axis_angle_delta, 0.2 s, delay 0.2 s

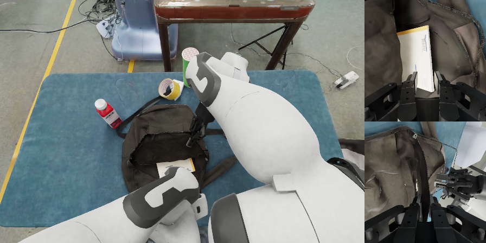R 447 -51 150, -59 44 -67, -78 -11 61, 10. L 312 13 73, 57 11 -81, -80 -13 -59, 29. Camera 222 -31 861, 39 1 -92, -2 -100 -2

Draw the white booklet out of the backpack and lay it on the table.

right position: 0.0 0.0 0.0; gripper: 0.0
left position: 1.4 -1.1 -1.2; rotation: -0.49 0.86 0.11 1.9
